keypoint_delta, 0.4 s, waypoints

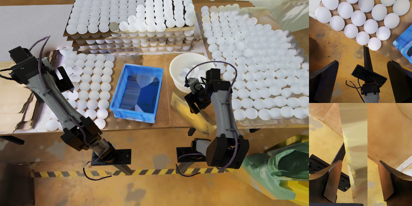R 224 743 397, -28 91 30, 76 2 65, 67. L -408 599 380, -24 89 39, 85 0 52, 87. Camera 911, 1 87 49, 100 -1 0

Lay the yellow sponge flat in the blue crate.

R498522497524500522472496483 L500500500
